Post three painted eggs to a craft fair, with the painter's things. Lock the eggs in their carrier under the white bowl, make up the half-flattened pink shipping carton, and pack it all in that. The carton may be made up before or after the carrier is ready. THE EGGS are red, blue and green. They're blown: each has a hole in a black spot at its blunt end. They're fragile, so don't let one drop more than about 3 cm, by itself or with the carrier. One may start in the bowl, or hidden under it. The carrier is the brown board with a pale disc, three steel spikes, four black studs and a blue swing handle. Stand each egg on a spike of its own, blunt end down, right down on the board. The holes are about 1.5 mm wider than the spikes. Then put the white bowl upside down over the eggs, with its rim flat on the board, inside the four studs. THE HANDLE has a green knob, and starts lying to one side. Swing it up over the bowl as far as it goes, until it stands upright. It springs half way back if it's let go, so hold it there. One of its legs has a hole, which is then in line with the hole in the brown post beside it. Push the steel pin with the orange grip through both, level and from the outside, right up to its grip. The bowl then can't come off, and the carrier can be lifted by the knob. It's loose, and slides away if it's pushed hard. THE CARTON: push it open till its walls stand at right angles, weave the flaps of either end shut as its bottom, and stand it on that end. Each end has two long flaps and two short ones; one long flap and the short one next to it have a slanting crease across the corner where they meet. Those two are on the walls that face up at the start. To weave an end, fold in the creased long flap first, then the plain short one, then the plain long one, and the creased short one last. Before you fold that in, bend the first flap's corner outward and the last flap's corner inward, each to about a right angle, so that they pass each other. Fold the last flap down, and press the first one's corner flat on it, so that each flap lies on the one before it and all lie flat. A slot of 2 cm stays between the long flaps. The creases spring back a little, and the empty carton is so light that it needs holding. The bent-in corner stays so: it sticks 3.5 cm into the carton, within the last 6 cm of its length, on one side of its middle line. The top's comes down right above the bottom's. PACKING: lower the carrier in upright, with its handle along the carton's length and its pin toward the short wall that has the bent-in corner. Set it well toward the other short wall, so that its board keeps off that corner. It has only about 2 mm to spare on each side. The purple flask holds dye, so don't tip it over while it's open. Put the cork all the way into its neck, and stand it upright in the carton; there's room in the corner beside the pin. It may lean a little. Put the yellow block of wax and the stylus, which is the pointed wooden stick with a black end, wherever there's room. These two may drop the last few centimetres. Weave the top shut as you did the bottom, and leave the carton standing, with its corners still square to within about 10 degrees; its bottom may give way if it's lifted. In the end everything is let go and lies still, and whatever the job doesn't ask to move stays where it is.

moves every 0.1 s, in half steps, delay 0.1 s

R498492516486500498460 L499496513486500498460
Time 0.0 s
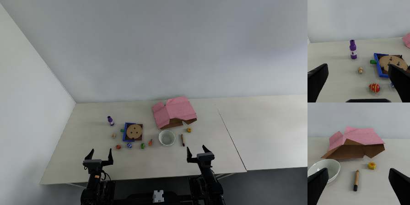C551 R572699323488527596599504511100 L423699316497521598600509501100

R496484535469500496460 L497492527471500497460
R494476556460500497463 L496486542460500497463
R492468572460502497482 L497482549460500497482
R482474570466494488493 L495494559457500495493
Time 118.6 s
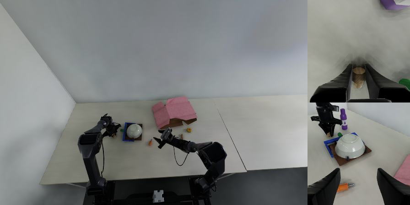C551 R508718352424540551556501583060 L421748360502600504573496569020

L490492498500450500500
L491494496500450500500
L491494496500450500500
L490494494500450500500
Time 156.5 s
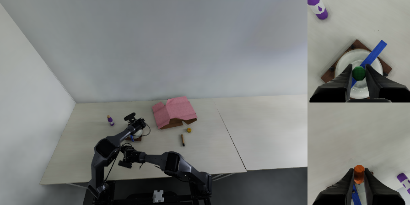C551 R456740330477586544408466518016 L462723370470584545582499557021

R520500519501490498490 L514498504502508501500
R518496518503490499490 L514498504500508500500
R517498516502490501490 L514498504500508500500
R515498511500492500490 L514498504502508501500
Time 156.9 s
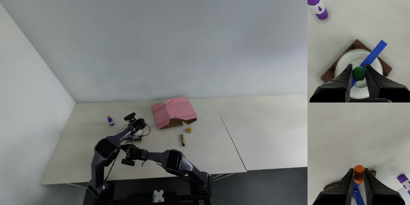C551 R459741334475586544407466513016 L462723370470584545582499557021

R511498509 L514498504502508501500
R509496510 L514498504500508500500
R510496513 L514498504500508500500
R508496516 L514498504502508501500
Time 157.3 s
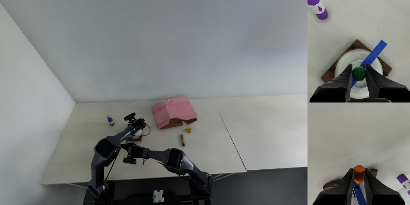C551 R459741336474586543406466511016 L462723370470584545582499557021

R506496511 L514498504502508501500
R504496506 L514498504500508500500
R501496503 L514498504500508500500
R500496500 L514498504502508501500
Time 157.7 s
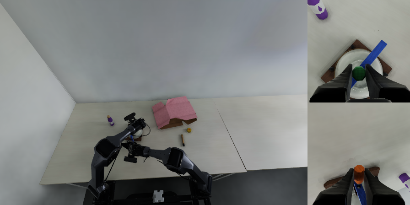C551 R460741337474587543406467511016 L462723370470584545582499557021

R500496500 L514498504502508501500
R500496500 L514498504500508500500
R500496500 L514498504500508500500
R500496500 L514498504502508501500
R500496500 L514498504502508501500
R500496500 L514498504500508500500
R502496501 L514498504500508500500
L514498504502508501500
L514498504502508501500
L514498504500508500500
L514498504500508500500
L514498504502508501500
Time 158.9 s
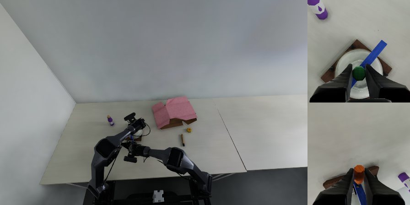C551 R460740338474586543407466511016 L462723370470584545582499557021

L514498504502508501500
L514498504500508500500
L514498504500508500500
L514498504502508501500
L514498504502508501500
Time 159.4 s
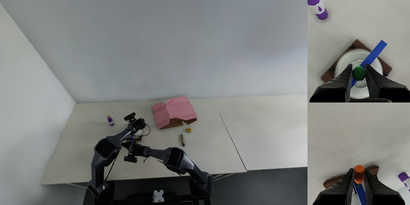C551 R460740338474586543407466511016 L462723370470584545582499557021

L514498504500508500500
L514498504500508500500
L514498504502508501500
L514498504502508501500
L514498504500508500500
R501500503 L514498504500508500500
R502500505 L514498504502508501500
R502500505 L514498504502508501500
L514498504500508500500
L514498504500508500500
L514498504502508501500
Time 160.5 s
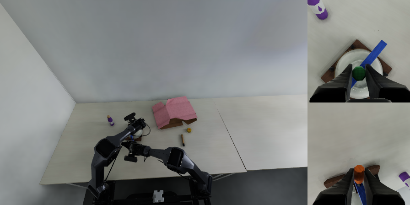C551 R461740338474586543406466511016 L462723370470584545582499557021

L514498504502508501500
L514498504500508500500
L514498504500508500500
L514498504502508501500
L514498504502508501500
L514498504500508500500
L514498504500508500500
L514498504502508501500
L514498504502508501500
L514498504500508500500
L514498504500508500500
L514498504502508501500
L514498504502508501500
L514498504500508500500
L514498504500508500500
L514498504502508501500
L514498504502508501500
L514498504500508500500
L514498504500508500500
L514498504502508501500
L514498504502508501500
R500500504 L514498504500508500500
R502500512 L514498504500508500500
R501500513 L514498504502508501500
R501500520 L514498504502508501500
R500498522 L514498504500508500500
R500498522 L514498504500508500500
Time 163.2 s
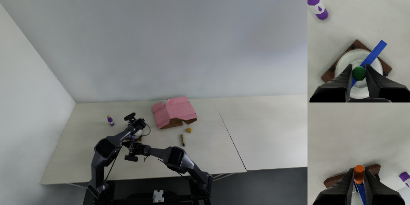C551 R461740339474587542406466510016 L462723370470584545582499557021

R500500526 L514498504502508501500
R501500529 L514498504502508501500
R501500529 L514498504500508500500
R502500527 L514498504500508500500
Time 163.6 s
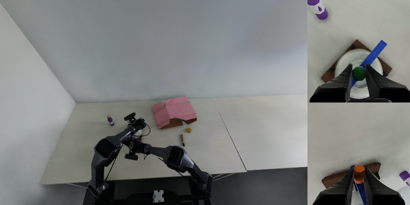C551 R461740342473587542406466510016 L462723370470584545582499557021

R502500527 L514498504502508501500
R500500526 L514498504502508501500
R501500520 L514498504500508500500
R501498518 L514498504500508500500
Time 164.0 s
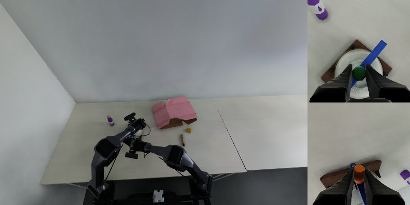C551 R461740343473587542406466510016 L462723370470584545582499557021

R501500518 L514498504500508500500
R501500518 L514498504500508500500
R501500518 L514498504502508501500
R501500518 L514498504502508501500
R501500518 L514498504500508500500
R501500518 L514498504500508500500
R502500516 L514498504500506500500
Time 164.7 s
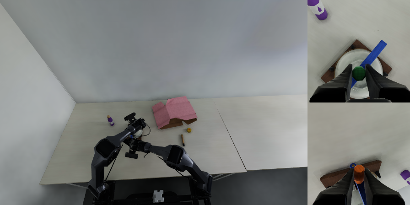C551 R461740343473587542407466511016 L462723370470584545582499557021

R502500516 L514498504500506500500
R502500516 L514498502501506498500
R503500514 L514498502501506498500
R505500515 L513498501
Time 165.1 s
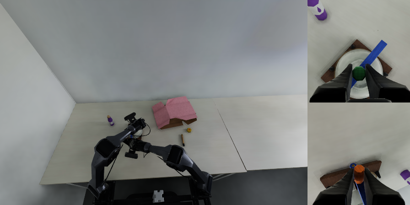C551 R461740344473587542407466511016 L462723370470584545583500556021

R505500515 L514498502
R505500515 L514498502
R503498514 L513498501
R505500515 L514498502
R503500514 L514498502
R503500514 L513498501
R503500514 L514498502
R503500514 L514498502
R503500514 L513498501
R505500515 L514498502
R503498514 L514498502
R503498514 L513498501
R503498514503500499523 L514498502501506498490
R503500514503500499523 L514498502
R504500512503500499516 L514498502
R498502495 L513498501
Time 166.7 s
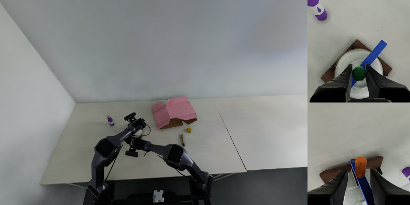C551 R462740347474586543407466512037 L462723370470584545583500556021

R496502490 L513498501
R496502490 L513498501
R496502490 L513498501
R505482472 L513498501
R515460452 L513498501
R524442436498498499500 L513498501
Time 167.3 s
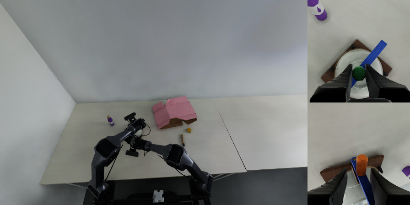C551 R463739347474586543407466511037 L462723370470584545583500556021

R518456447 L513500501
R542476457 L511500500
R566492460495500496500 L509500499
R587496462495502496500 L508498501
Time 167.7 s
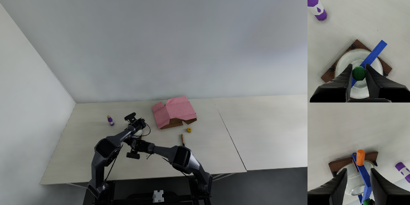C551 R467731340473586543407466510037 L462723370470584546583500556021

R560494475 L508500501
R559488488500502504500 L500478504504504500490
R566484493501502507500 L494456508507506499490
R581482497501504507500 L487438510510506498490
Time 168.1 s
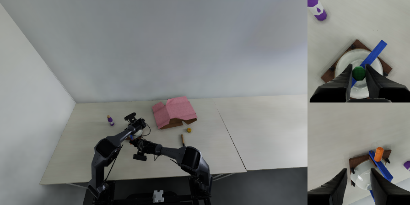C551 R478729338474586543407466511037 L463722370470584546584500555021

R556488495 L488440512510502498490
R551484508502504510500 L478428512512506496490
R553476518505506515500 L465416511514508497490
R566470529508510518500 L455404509516512498490
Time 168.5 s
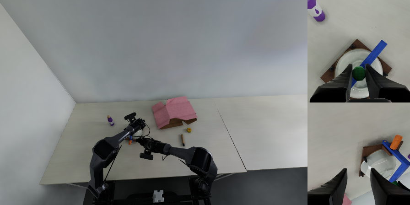C551 R489726340471584545408462512037 L462720368473585545587502549021

R548478520505508513500 L462416514517508496490
R550478516505508515500 L458424513517512496490
R559478514506508518500 L454430511518518494490
R572474519507510520500 L449428507518524494490
